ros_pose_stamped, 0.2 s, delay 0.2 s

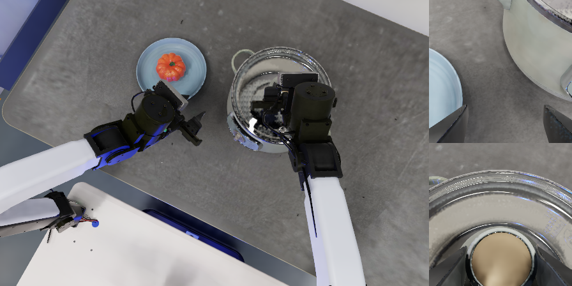R 485 -60 182, 68 33 -66, 44 -90 0, 45. L 368 116 130, 70 -26 -66, -35 -94 -1, 50. Camera 205 -20 796, 16 8 -98, 43 -90 0
right_pose: {position: {x: 0.4850, y: -0.0602, z: 0.1818}, orientation: {x: -0.887, y: -0.203, z: -0.404, w: 0.092}}
right_gripper: {position: 0.0455}
left_pose: {position: {x: 0.3682, y: 0.1155, z: 0.1305}, orientation: {x: 0.896, y: -0.165, z: 0.406, w: 0.071}}
left_gripper: {position: 0.0504}

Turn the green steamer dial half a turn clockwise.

right_pose: {position: {x: 0.4841, y: -0.0606, z: 0.1786}, orientation: {x: -0.888, y: -0.206, z: -0.401, w: 0.089}}
right_gripper: {position: 0.0000}
left_pose: {position: {x: 0.3265, y: 0.0253, z: 0.1102}, orientation: {x: 0.800, y: -0.150, z: 0.572, w: 0.102}}
left_gripper: {position: 0.0501}
